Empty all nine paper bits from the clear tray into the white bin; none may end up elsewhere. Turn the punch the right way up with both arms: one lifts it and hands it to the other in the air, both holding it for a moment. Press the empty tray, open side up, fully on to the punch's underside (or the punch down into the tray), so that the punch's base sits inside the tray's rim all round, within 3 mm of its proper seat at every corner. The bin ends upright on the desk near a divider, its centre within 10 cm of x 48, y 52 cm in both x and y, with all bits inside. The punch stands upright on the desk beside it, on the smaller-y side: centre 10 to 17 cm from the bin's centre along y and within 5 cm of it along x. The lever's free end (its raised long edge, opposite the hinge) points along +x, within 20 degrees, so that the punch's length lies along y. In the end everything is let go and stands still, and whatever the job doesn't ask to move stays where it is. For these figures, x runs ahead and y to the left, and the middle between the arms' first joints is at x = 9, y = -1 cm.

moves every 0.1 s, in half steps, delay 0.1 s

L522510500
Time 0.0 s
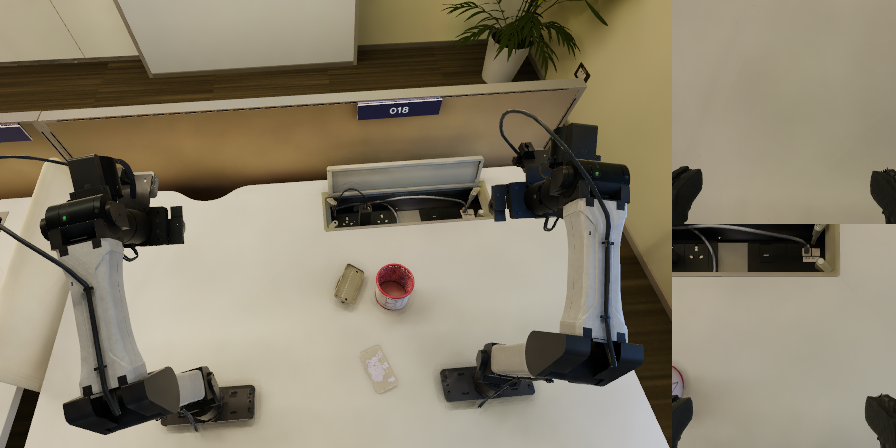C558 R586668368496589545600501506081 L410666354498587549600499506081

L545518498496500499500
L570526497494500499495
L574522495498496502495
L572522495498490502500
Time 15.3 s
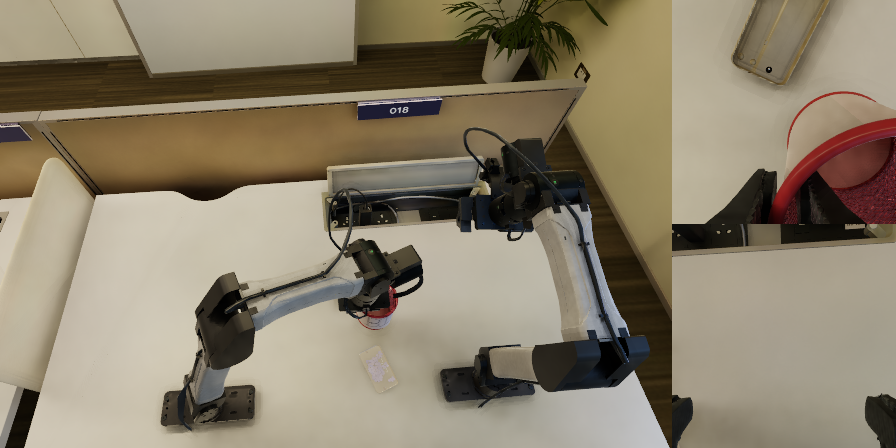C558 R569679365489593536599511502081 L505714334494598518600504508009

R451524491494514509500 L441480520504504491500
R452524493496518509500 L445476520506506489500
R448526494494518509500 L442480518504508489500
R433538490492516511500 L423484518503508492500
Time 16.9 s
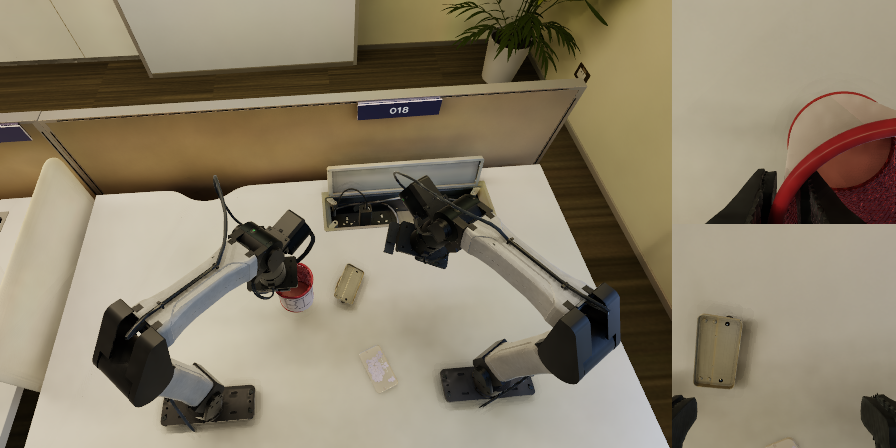C558 R532702358476595522594528481077 L459712345496598517599503510009

R446542494490510510500 L441492513505508495500
R446542496492512511500 L445492512507512495500
R444544496492512513500 L443494514507514495500
R432556492490512512500 L426494517507510495500
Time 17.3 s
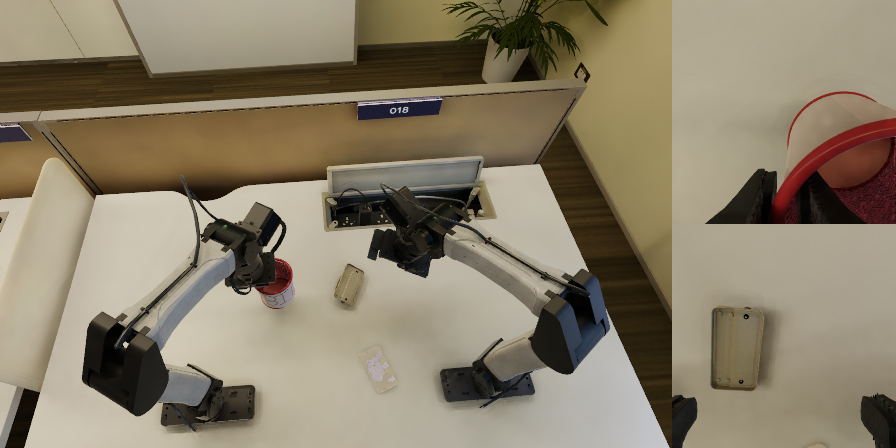C558 R523709357472594519592532476077 L447712347496599516599502510009

R449548492490510508500 L442494516507510495500
R450544495492510509500 L446494514507512495500
R452542497494510511500 L442496516507514495500
R446552494492508511500 L427496519509512496500
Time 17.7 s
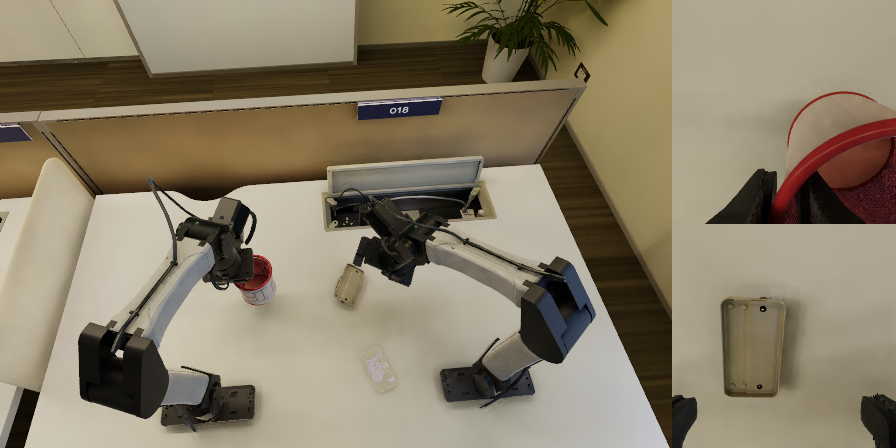C558 R517716356469594516590534471077 L437712349496599515599502511009

R459544492493506507500 L444494516509512496500
R466534496495506505500 L448494517509514496500
R472524497497506506495 L443496520509514496500
R474526495497504506495 L428496525509512496500
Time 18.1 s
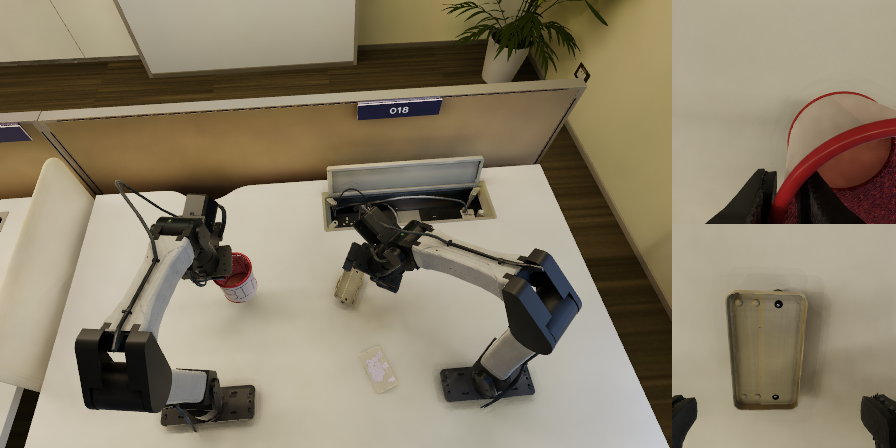C558 R510722356466593514587537467075 L424712351498599515599500511009

R481524492 L446496527509512498500
R489518492 L447496531511514498500
R493512495 L442492536513514498500
R497510495 L426492539513510498500
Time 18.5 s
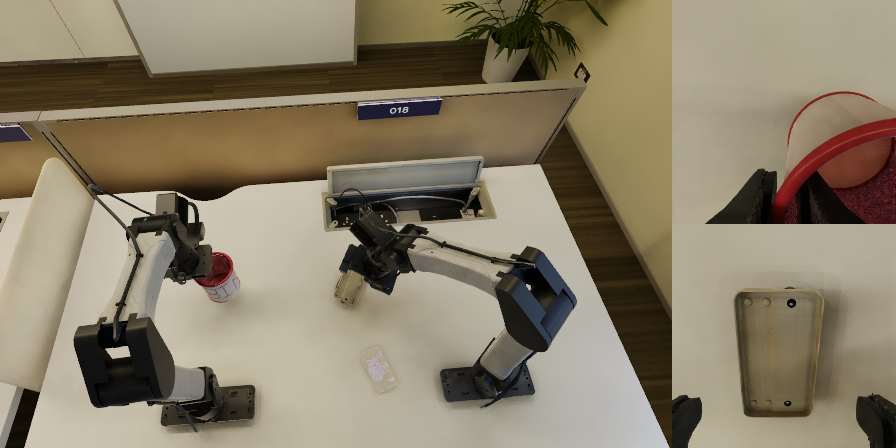C558 R508724355464592514586538466073 L414714352498599514599500511009

R499512494 L440490536513510498500
R499512492 L443492534513512498500
R499510492 L439492535513512498500
R501506494 L422494538513510498500
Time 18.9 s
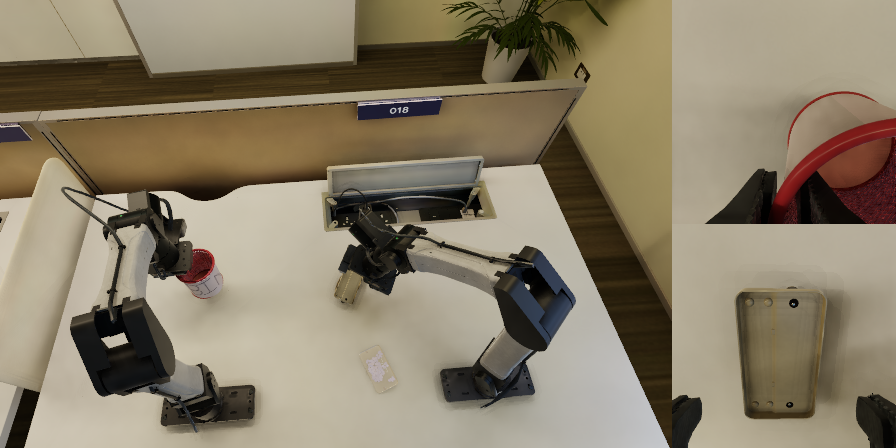C558 R508725355465593513586538466073 L401714355499599514599499511009

R502504498 L441494534512510500500
L441496532512512500500
L437494533512512500500
L422496538512510500500
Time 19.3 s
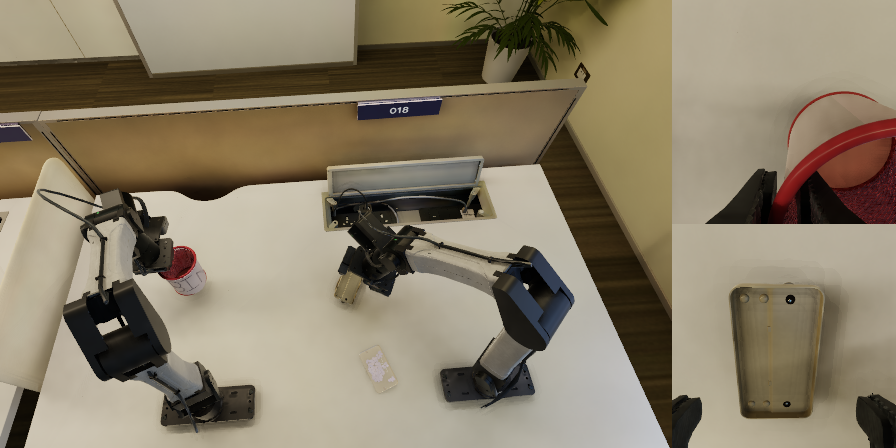C558 R508725355465593513586538466073 L390715358500599515600499510009

L437496531512508500500
L442502530510510500500
L439502531510510500500
L429504534510508500500
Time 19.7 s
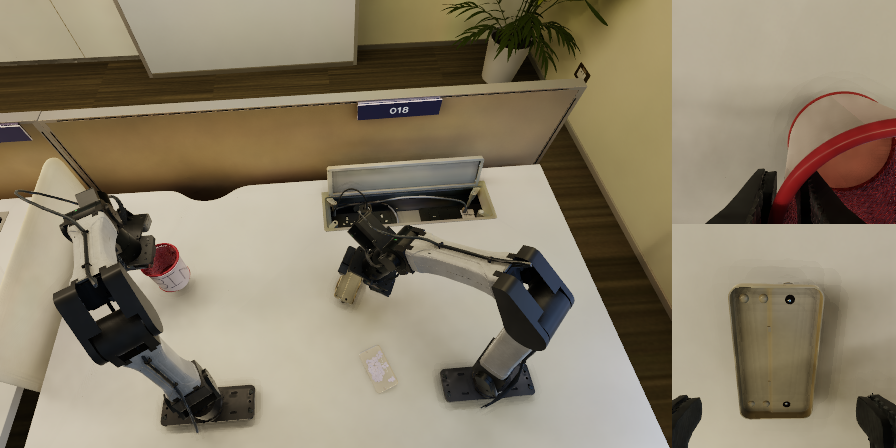C558 R508725355465593513586538466073 L379717361500599515600499509009

L445504524510506500500
L466512520510508500500
L478516520510508500500
L478520522512508500500
